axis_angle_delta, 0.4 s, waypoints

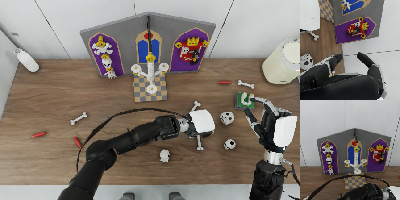R 396 -322 248, 83 41 -37, 45 -11 89, 31, tips -9 129 179, -6 181 173, -12 129 110, -34 125 105, -51 127 109. L 351 -201 25, -26 -2 -96, 5 -100 1, 34, tips 54 128 170, 49 184 164, 41 131 105, 62 128 97, 78 128 96. Camera 149 0 849, 41 0 -91, -1 -100 0

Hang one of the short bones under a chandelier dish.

right position: 0.0 0.0 0.0; rotation: -0.63 0.24 -0.74 0.1; gripper: 3.7; thumb: 0.0 0.1 0.0; index: 0.0 -0.1 0.0; middle: 0.0 0.0 0.0
left position: -0.2 -0.2 -2.1; rotation: 0.78 -0.59 -0.21 0.7; gripper: 3.0; thumb: 0.0 0.0 0.0; index: 0.0 0.0 0.0
